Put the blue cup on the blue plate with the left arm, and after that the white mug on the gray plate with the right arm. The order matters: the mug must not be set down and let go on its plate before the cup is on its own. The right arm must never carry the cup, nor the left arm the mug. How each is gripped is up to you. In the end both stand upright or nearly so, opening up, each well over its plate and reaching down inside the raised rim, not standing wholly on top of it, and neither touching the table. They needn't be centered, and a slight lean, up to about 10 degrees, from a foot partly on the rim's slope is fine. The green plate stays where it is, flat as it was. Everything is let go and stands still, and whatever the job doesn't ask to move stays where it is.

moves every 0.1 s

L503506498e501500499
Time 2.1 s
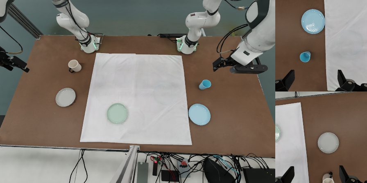C571 R342634327498599489401499513089e361597447 L615646329504600501400504508088e625594446

L511523494500501502500e502500498
L524549490501501504500e504501496
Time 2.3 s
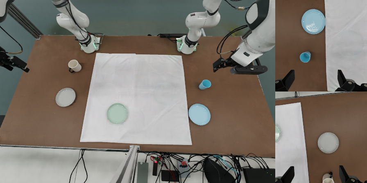C571 R342634327498599489401499513089e361597447 L616649328504600501400503508088e625594445

L538579488501502506500e507501494
L551606493501502509500e510501492
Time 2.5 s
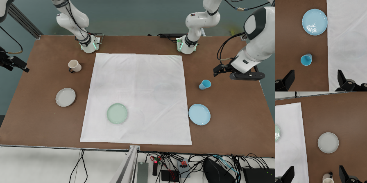C571 R342634327498599489401499513089e361597447 L622660325502600502400502508088e626594444

L561624504501501511500e512502492
L544592510501501509500e509501497
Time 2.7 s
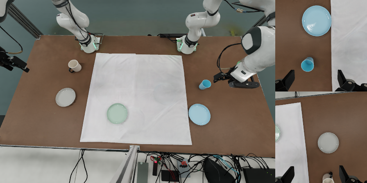C571 R342634327498599489401499513089e361597447 L632679324497600503400497508088e628594441

L545593522500500508500e509500499
L545594533498499507500e509500501
